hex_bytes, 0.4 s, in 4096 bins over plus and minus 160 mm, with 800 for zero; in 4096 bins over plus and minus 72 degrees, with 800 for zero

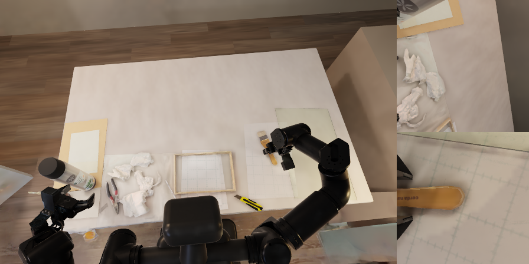R 371 1170 393, -3 99 11, -96 0 -28, 47. L -476 931 154, 26 59 76, 95 -2 -31, 107. Camera 1184, -1 92 40, 100 1 0

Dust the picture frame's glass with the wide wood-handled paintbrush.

8018027DD800800800909800800800800800800000
